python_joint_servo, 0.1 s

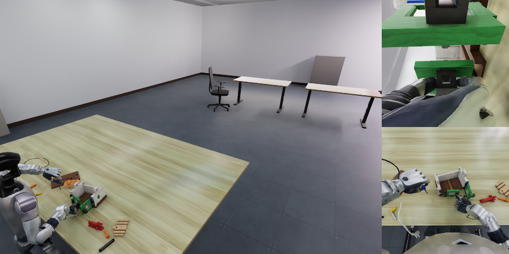R joints 6 -17 20 -18 98 22 -60, 253 -41 58, 86 51 -2, -2 1 -100, 24, tips -5 78 133, -2 115 132, -12 81 87, -26 81 86, -39 85 77. L joints -48 100 -64 -43 15 7 -5, 247 129 189, 10 -8 -99, 73 -67 13, 15, tips 4 82 131, 2 112 132, 12 82 88, 27 82 88, 40 85 79. Camera -206 -1270 1109, 76 50 -41, 55 -84 0
right.servo_j([0.107, -0.304, 0.356, -0.308, 1.703, 0.384, -1.047])
right.gripper.move(0.024)
right.move_thumb(-0.005, 0.078, 0.133)
right.move_index(-0.002, 0.115, 0.132)
right.move_middle(-0.012, 0.081, 0.087)
right.move_ring(-0.026, 0.081, 0.086)
right.move_little(-0.039, 0.085, 0.077)
left.servo_j([-0.838, 1.750, -1.116, -0.757, 0.270, 0.123, -0.094])
left.gripper.move(0.015)
left.move_thumb(0.004, 0.082, 0.131)
left.move_index(0.002, 0.112, 0.132)
left.move_middle(0.012, 0.082, 0.088)
left.move_ring(0.027, 0.082, 0.088)
left.move_little(0.040, 0.085, 0.079)

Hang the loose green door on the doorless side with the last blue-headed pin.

right.servo_j([0.103, -0.278, 0.377, -0.314, 1.674, 0.378, -1.043])
right.gripper.move(0.000)
right.move_middle(-0.011, 0.081, 0.086)
left.gripper.move(0.000)
left.move_thumb(0.004, 0.082, 0.132)
left.move_little(0.040, 0.086, 0.079)
